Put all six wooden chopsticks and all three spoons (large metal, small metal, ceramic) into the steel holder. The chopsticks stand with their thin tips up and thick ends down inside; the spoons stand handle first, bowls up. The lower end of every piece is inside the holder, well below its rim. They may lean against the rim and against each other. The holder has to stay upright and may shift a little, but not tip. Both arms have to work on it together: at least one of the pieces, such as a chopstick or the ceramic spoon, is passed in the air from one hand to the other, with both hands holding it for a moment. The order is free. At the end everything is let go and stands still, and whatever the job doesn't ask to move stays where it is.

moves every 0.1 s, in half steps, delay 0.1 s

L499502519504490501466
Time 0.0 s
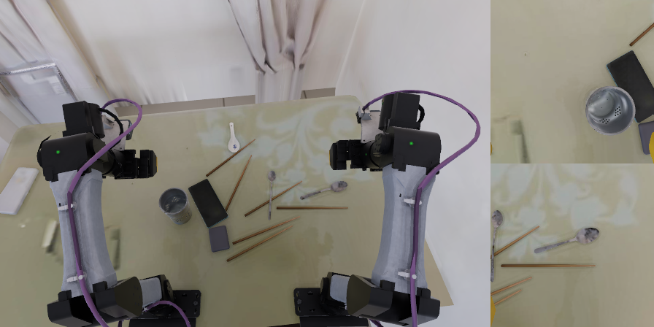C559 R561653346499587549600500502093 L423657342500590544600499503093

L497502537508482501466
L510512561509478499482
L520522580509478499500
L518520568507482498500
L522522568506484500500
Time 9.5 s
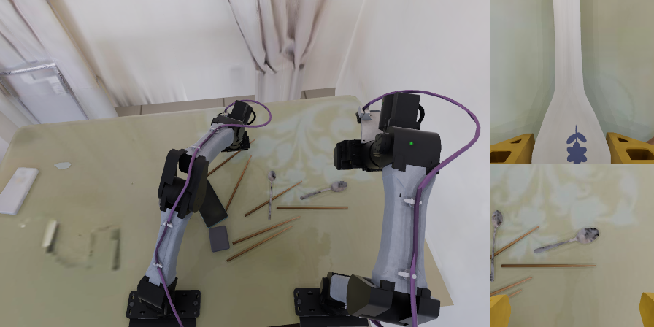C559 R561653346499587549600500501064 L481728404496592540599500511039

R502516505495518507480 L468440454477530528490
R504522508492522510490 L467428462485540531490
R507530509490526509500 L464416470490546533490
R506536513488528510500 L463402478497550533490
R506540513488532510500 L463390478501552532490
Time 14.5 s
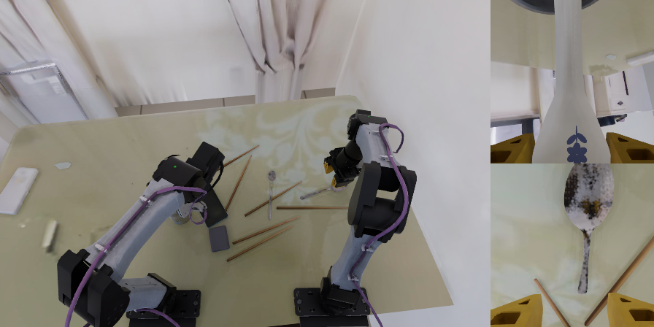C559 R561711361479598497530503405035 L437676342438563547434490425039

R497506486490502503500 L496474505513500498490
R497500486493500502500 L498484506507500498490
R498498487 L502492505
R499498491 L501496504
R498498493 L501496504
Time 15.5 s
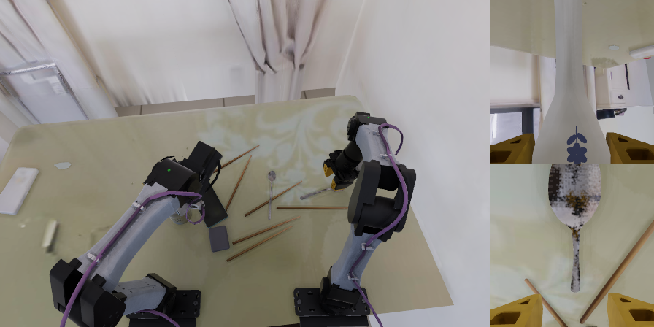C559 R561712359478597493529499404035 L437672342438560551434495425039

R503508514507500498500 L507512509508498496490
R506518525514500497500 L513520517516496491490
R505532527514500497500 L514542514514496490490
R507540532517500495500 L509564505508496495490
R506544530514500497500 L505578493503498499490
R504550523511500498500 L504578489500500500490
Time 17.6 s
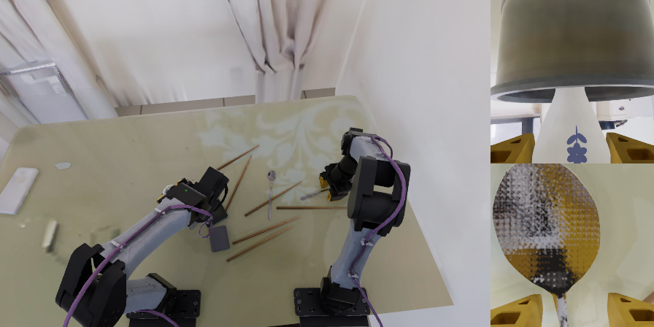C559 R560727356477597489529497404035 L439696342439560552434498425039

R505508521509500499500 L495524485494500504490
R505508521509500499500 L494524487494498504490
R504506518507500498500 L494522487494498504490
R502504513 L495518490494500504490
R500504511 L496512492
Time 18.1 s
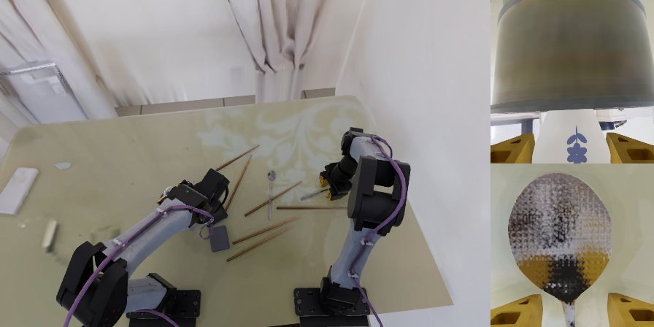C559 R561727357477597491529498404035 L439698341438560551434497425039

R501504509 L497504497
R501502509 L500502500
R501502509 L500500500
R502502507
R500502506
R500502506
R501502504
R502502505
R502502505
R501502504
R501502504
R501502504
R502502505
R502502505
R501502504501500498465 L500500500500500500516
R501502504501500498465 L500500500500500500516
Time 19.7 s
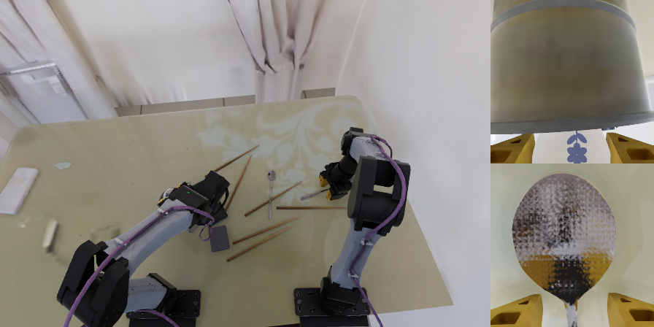C559 R560727358477597493529500404027 L438699340438560551434495425039

R504496495499500497481 L500500500500500500515
R503496492497500497481
R503496492496500499481
R503496492
R501486481490500498490 L491492473495492502500
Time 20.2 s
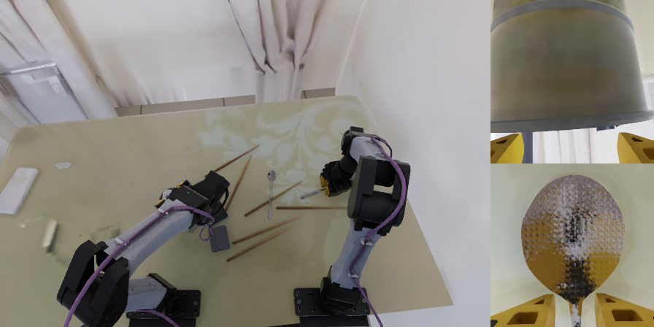C559 R560727359476597494529501404019 L438699340438560551434495425053

R496476469485500501490 L483482447489486507500
R500460472487500500490 L488462445492482504500
R501446475488500498490 L499444457501478498500
R493434485498494495490 L500440483514472486500
R486426493506490489490 L497452497518464479500
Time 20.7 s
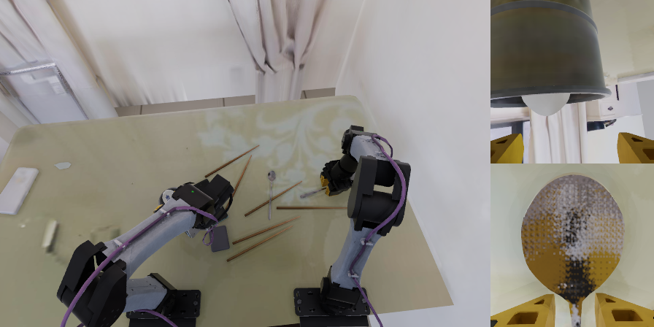C559 R560726359476597494529501404019 L439694335435560547439496421053

R470422493512484485490 L485464501519458477500
R456412497519478483490 L479468505518454475500
R449410494523476483490 L469474504519450473500
R450418486523476483490 L467476503517448472500
R452430480521476482490 L468480501514448473500
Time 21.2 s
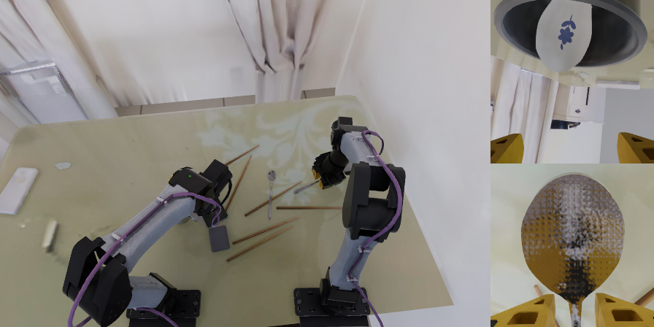C559 R552717362481598502540509409019 L437687338432561540461516409053

R451438478520478482490 L468482499514450473500
R452438480521478482490 L468484499514450473500
R454438481524478481490 L468486499514450473500
R455436483526478482490 L468488501516448474500
R457436484526480482490 L468490501516448474500
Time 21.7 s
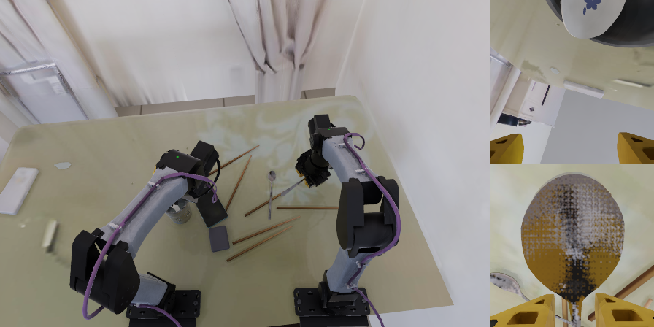C559 R539710361487599511556516419019 L430684341430566528492531405053

R456436486528480482490 L466494500516448474500
R459438485528480482490 L465496502518448475500
R459438485528480482490 L465500502517448476500
R460438487530480483490 L463502503517448476500
R460438487531480484490 L463506503517448476500
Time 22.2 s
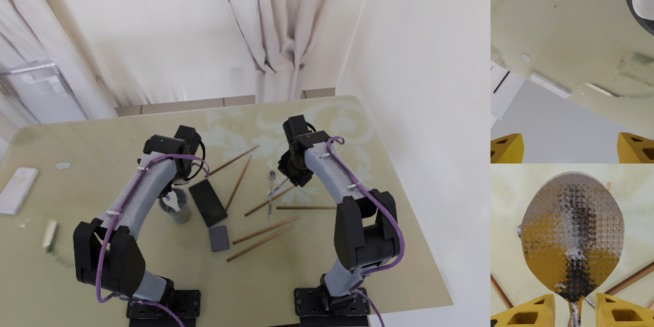C559 R526703359491597522570522432019 L422683344431571515525543413053

R460436487531480484490 L461508503519448477500
R459434489533480485490 L461512501518448479500
R461434490533480485490 L461512503518448479500
R460432492535480487490 L461514503518446479500
R462430493536478488490 L459514502519446477500
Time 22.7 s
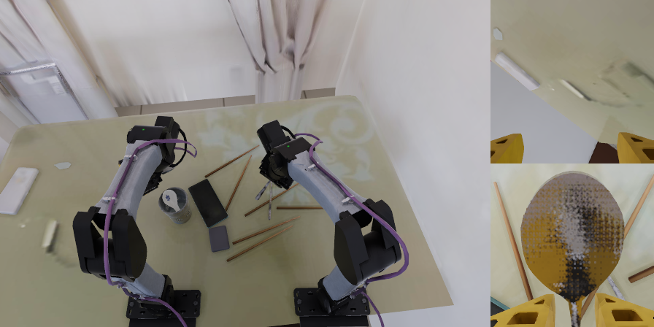C559 R513698357493594533581525448019 L412685346434575502554549431053

R460428494538478488490 L460516500518446479500
R459426496539476487490 L460516500518446479500
R457426495539476487490 L461518501518446479500
R459424496539476487490 L461518501518446479500
R456418499542478490490 L461518501520444480500
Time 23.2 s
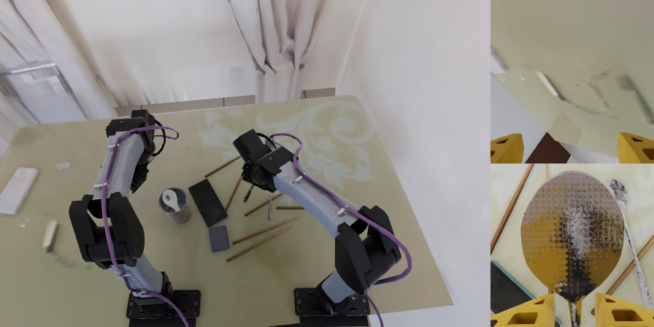C559 R501693355491589545590526466019 L402689347441580490576550458053

R455412501543478492490 L461516501520444480500
R452408502545478493490 L462518499521444478500
R450402503544478495490 L462518499521446478500
R448398502546478496490 L464518500520446480500
R447396504546478496490 L463518503520446480500
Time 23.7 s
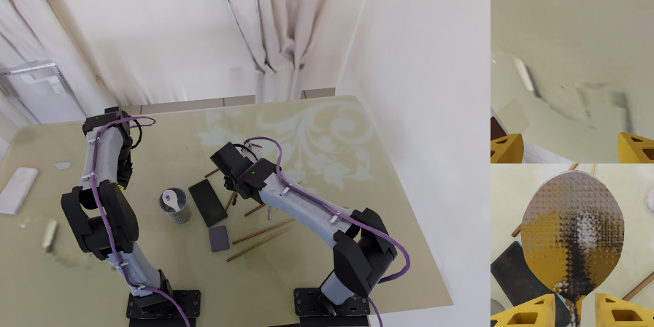C559 R489689351488583555596523486019 L391692348451586483587548492053

R445398503546478496490 L463520503520444480500
R445400503544478497490 L463520501521444478500
R444404503544478497490 L464520500521444478500
R441408504544480497490 L465518502521444478500
R438416501544480495490 L465520502520444480500
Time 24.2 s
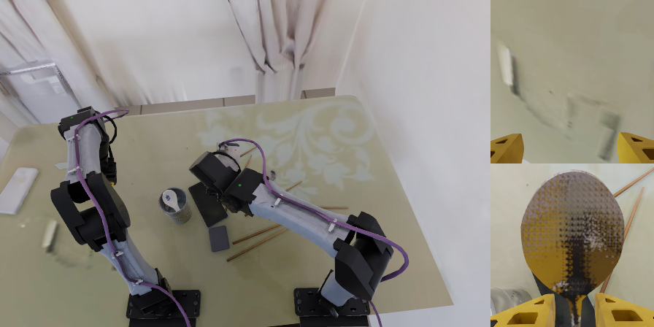C559 R476680348479572566597521508019 L380696348464591479587541526053

R435418502543480494490 L465520502520444480500
R434420499543480494490 L464520500520444480500
R434416501544482497490 L463520501523444479500
R433420497543482499490 L461520501522446480500
R432424494540482500490 L461520501522446480500
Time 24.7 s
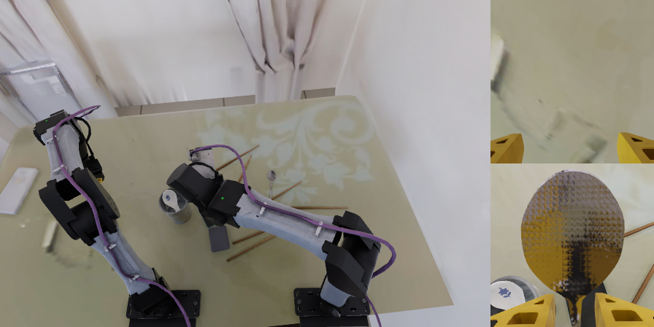C559 R461676345470562573595513528019 L370700348476595480576531557053

R433432492536484500490 L459518502520450482500
R435438491533486502490 L459518502520454482500
R455440496526492503490 L476512502514466484500
R465442498524494505490 L481512499514468484500
R470442500524496505490 L483510500514470486500
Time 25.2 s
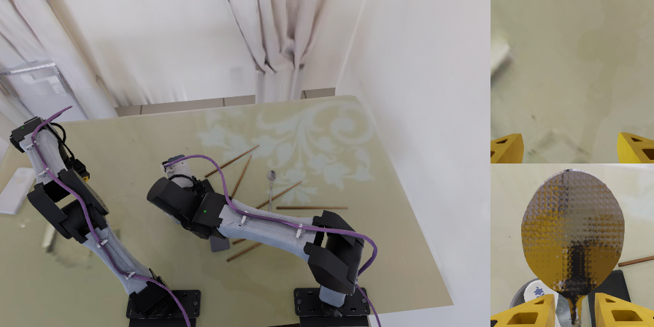C559 R449676341463555575591505542019 L360704348484597484558522578053

R469442497523496506490 L478510501514472486500
R477444498519498505490 L485508499511478487500
R480444501519500507490 L490508498509480486500
R483442505519500507490 L496506501509482486500
R482442504519500507490 L493506502511482487500
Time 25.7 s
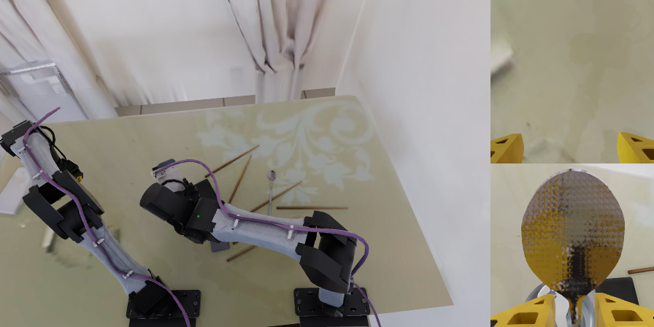C559 R444676339460552575589501546019 L355706348487598487549518586053

R480444501519500507490 L492506497509484488500
R483446500516500508490 L492506497509486488500
R485450499514502507490 L492506499508488490500
R489452502514502507490 L494504498508490490500
R492450504512504507490 L498504499506492489500
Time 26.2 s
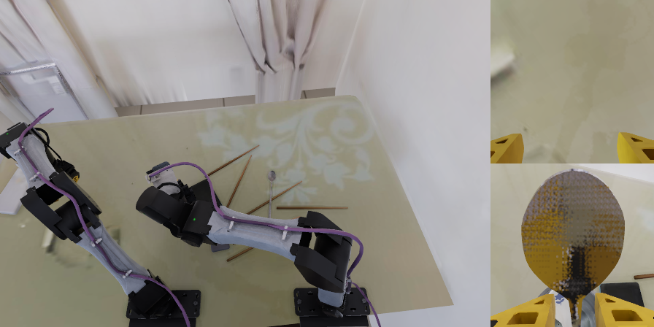C559 R441677338458551575587499549019 L353707348489599488544516589053

R496446505512504509490 L499502502506494489500
R498444506512504509490 L501502503506494489500
R500444506512504509490 L504502499506494489500
R500444506512504509490 L507502498506494489500
R501450504512504509490 L507502498506494489500
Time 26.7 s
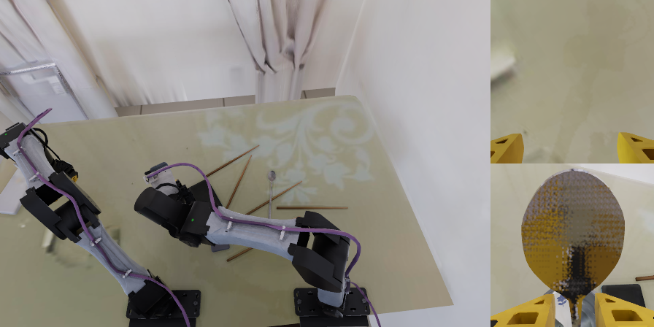C559 R440676338458550576587498549019 L352707348489599489543515589053

R501460503508502507490 L505500498503496491500
R504472499504502506490 L504500499502498494500
R504476499
R504478499 L504502501
R503482497
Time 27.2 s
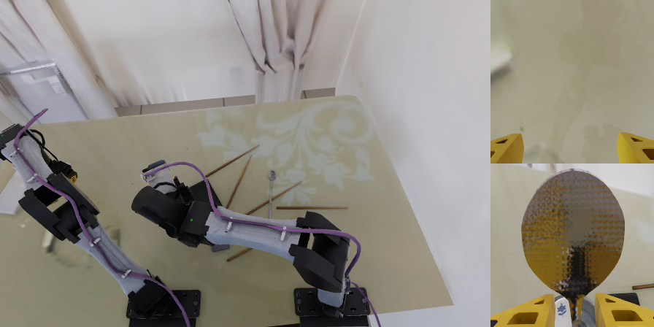C559 R440673339459546578588498548019 L352707347493599490541512590053

R503484497
R503490499
hold
R500504500
R500506500
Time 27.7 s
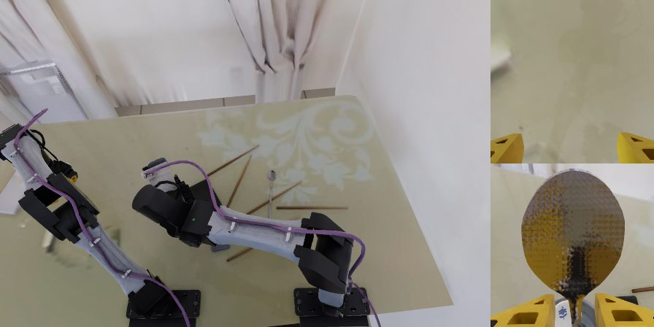C559 R440670339458545579588499548019 L352707347493599490541511590053

R500506500
R500506500
R498506499
R500504500
R498504499
R498506499
R500504500
R490504503502500507490
R481502506505500515490
R481522506506500517490
R486550503504500512490
R497582497
R502592494499500497490
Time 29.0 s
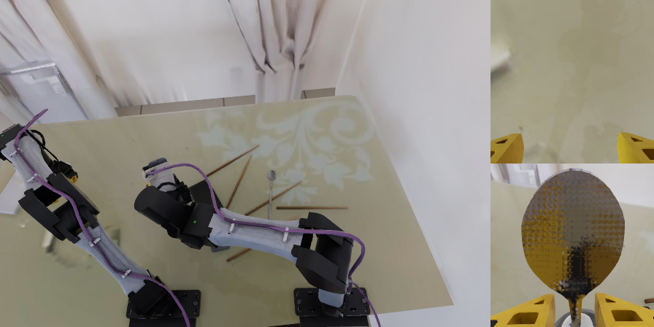C559 R438671339454539580588505548019 L352707347494599490541512590053

R503602492498500493490
R505604491497500490490
R505594493496500488490
R504594495496500488490
R504590495496502488490
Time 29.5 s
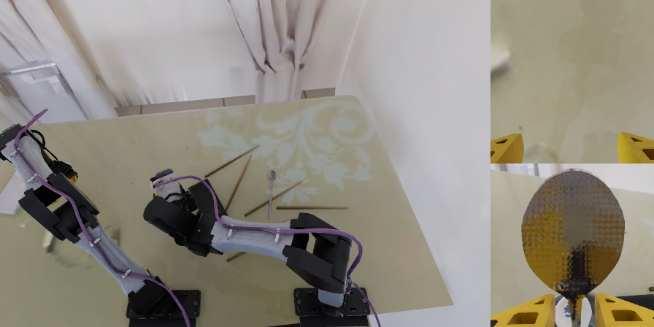C559 R440681338454539580588505548019 L352707347494599490541512590053

R507590494496502488490
R507588494496502488490
R508578495496502488490
R510570497498502489490
R512570496496502488490
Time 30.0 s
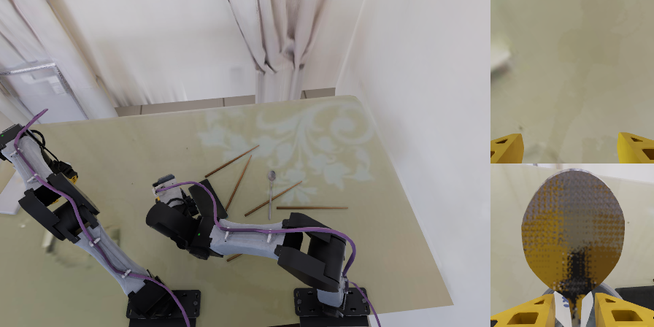C559 R439687337454540579587504548019 L352707347494599490541512590053

R512574496497502486490
R513576494495502483490
R513578494495502483490
R515572495497502484490
R514568497497502486490
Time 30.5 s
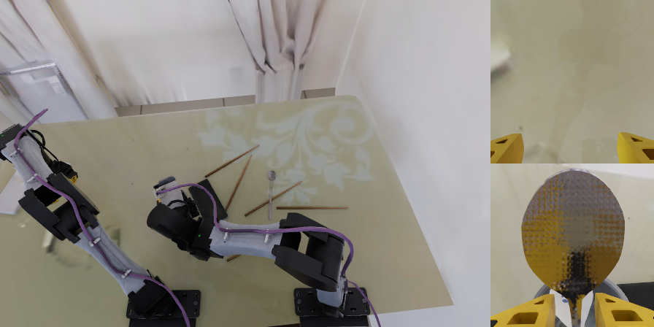C559 R440690337455541579587504548019 L352707347494599490541512590053

R514562497497502486490
R511560498498502487490
R511558498498502487490
R511560498498502487490
R511552498496502488490
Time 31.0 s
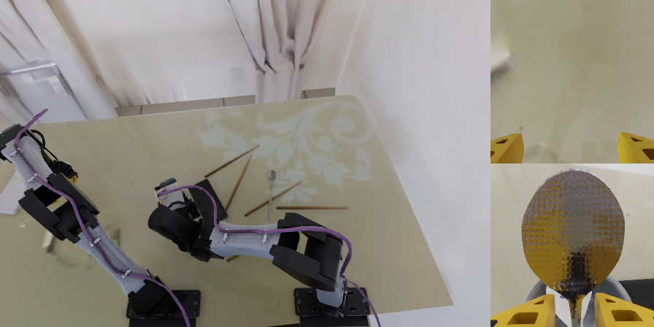C559 R440693337456542579588502548019 L352707347494599490541512590053

R507530498498500493490
R503506499
hold
hold
hold
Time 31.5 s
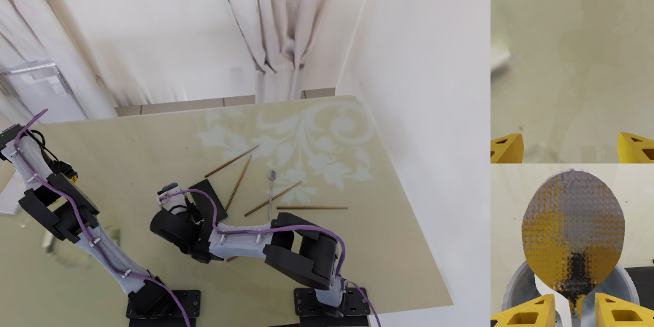C559 R441698337457545579588499548019 L352707347494599490541512590053

R503500499501500498516
R503500499501500498516
R503500499499500497514
hold
hold
hold
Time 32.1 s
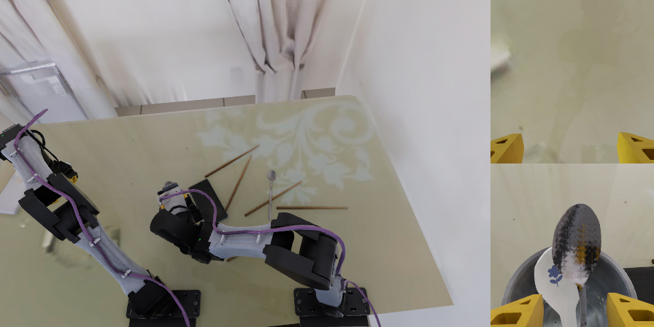C559 R441698337458544579588499547034 L352707347494599490541512590053

R519504488495502492500 L511498504500502500474
R538506478491506484500 L523498506499504497474
R561500467483510483500 L550498514497508497486
R579496459476514483500 L575498521494512493500
R569496470481512489500 L568492518495510496500
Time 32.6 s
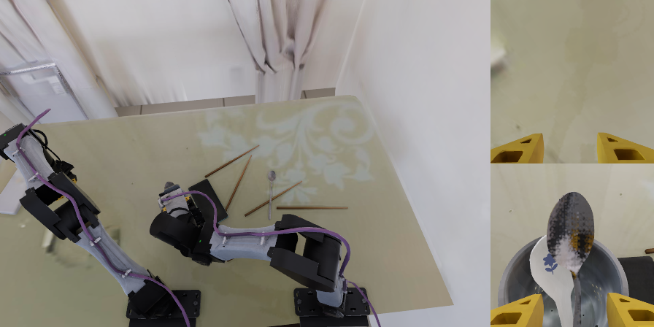C559 R445697334461549578589498546034 L355709348495599489543512589028

R573498486479516494500 L570476519500512500500
R579502499475520497500 L574468512500510500500
R589504507470522500500 L585464512501512498500
R572498507476518502500 L564460513504508501500
R569498515475518504500 L570460513502510501500
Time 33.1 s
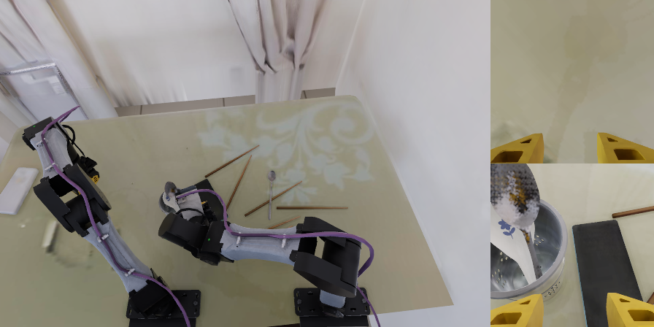C559 R457698332471560575593499537034 L369711354498599484553514584028

R567502516475518504500 L575464510503510499500
R575504521471520502500 L588466509501512498500
R564500517477516504500 L577466505501512498500
R560498516477516504500 L576466507501512498500
R560498518475516504500 L580466504501512498500
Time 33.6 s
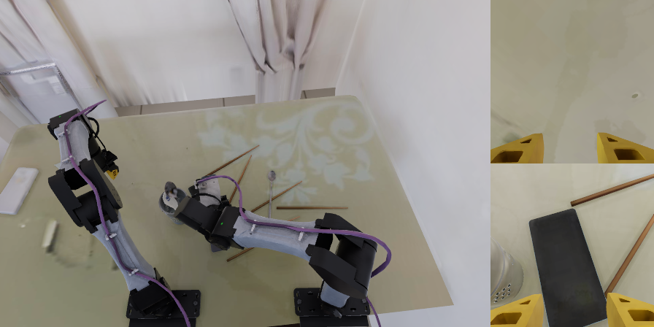C559 R468698337479568571597503525034 L383710359498599484562514578028

R568500525473520503500 L591468501499514497500
R554494520479516505500 L575468498501510498500
R550486520480516508500 L577466498501510498500
R549482524479518510500 L579468495501510498500
R558480534478522509500 L589468496499514497500
